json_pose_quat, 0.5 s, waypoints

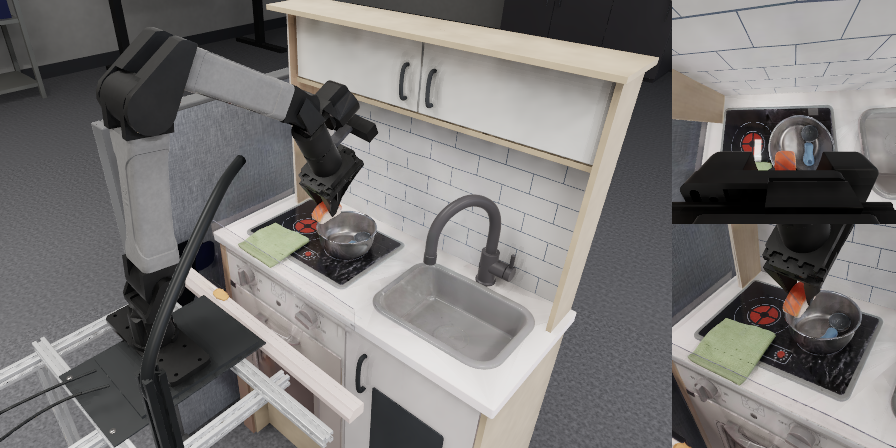R 377 -4 162, 51 9 -85, -1 -99 -11, 25. Camera -245 -619 682, 61 58 -54, 69 -73 0
{"arm": {"position": [0.377, -0.004, 0.162], "rotation": [0.050, -0.962, 0.017, -0.267], "gripper": 0.025}}

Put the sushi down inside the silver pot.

{"arm": {"position": [0.389, -0.011, 0.162], "rotation": [0.057, -0.960, 0.010, -0.275], "gripper": 0.000}}
